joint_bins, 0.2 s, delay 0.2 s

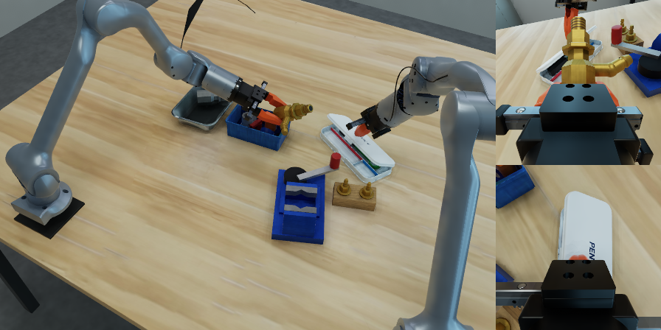R joints 20 125 -88 27 19 -33, 483 -151 79, 27 45 -85, 84 -54 -1, 0. L joints -20 131 -66 -26 -52 47, 441 36 96, 16 -91 -38, -97 -8 -22, 40. Camera -380 -279 863, 61 30 -74, 45 -89 0

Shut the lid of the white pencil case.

128 125 119 139 128 128 0 128 140 144 72 130 99 0
